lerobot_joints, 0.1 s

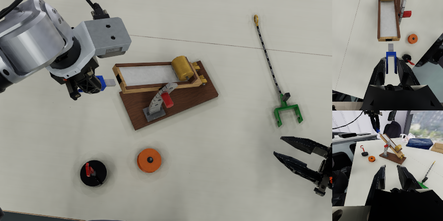R joints -22 -87 64 14 87 -48 66, 229 -194 112, 39 91 -17, 92 -39 0, 25. L joints -108 62 -78 -2 -57 81 -54, 286 122 162, 6 -18 -98, -86 -50 4, 21. Camera 59 -22 681, 35 4 -94, 12 -99 0
{"right_j1.pos": -22.1, "right_j2.pos": -86.8, "right_j3.pos": 64.0, "right_j4.pos": 13.8, "right_j5.pos": 86.9, "right_j6.pos": -47.9, "right_j7.pos": 66.3, "right_grip.pos": 31, "left_j1.pos": -108.1, "left_j2.pos": 62.1, "left_j3.pos": -78.0, "left_j4.pos": -2.1, "left_j5.pos": -56.6, "left_j6.pos": 80.8, "left_j7.pos": -54.0, "left_grip.pos": 27}

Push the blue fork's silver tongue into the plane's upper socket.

{"right_j1.pos": -22.1, "right_j2.pos": -86.8, "right_j3.pos": 64.0, "right_j4.pos": 13.8, "right_j5.pos": 86.9, "right_j6.pos": -47.9, "right_j7.pos": 66.3, "right_grip.pos": 32, "left_j1.pos": -108.6, "left_j2.pos": 62.3, "left_j3.pos": -78.0, "left_j4.pos": -1.1, "left_j5.pos": -56.3, "left_j6.pos": 80.6, "left_j7.pos": -54.4, "left_grip.pos": 13}
